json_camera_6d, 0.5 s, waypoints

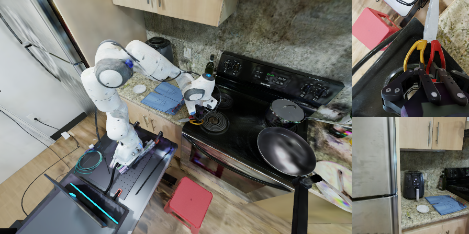R 150 6 967, -5 62 78, -20 -77 60, 22. Camera 881, -1 -61 -80
{"arm": {"position": [0.150, 0.006, 0.967], "rotation": [-0.979, 0.127, -0.159, -0.198, -0.775, 0.600], "gripper": 0.022}}

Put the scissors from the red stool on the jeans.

{"arm": {"position": [0.046, -0.090, 1.042], "rotation": [-0.394, 0.724, -0.566, -0.919, -0.314, 0.237], "gripper": 0.000}}
